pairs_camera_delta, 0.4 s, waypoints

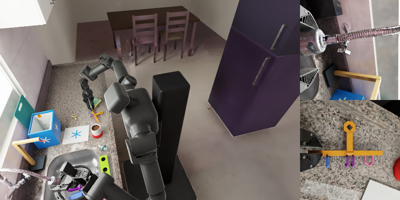R -513 80 1567, 16 91 38, -82 34 -45, 12. L -513 426 965, -92 17 36, 16 -68 72, 75. Camera 1164, 0 -73 -69

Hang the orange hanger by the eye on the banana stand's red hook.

R: position x=+0 y=-25 z=-41 rotation rx=-1.2 ry=+4.2 rz=-0.4 grip=-12 | L: position x=+39 y=-7 z=-14 rotation rx=+0.0 ry=+0.2 rz=+0.2 grip=-2
